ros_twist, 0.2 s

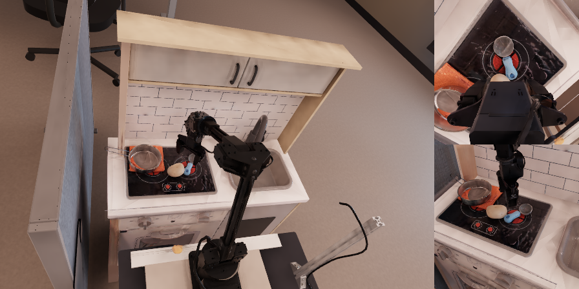R 322 24 85, 0 -6 -100, -73 -69 4, 56. Camera -207 237 764, 61 -33 -72, -20 -94 27

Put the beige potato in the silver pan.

twist: {linear: {x: -0.033, y: 0.057, z: -0.032}, angular: {x: 0.17, y: 0.02, z: -1.14}}
gripper: {position: 0.056}
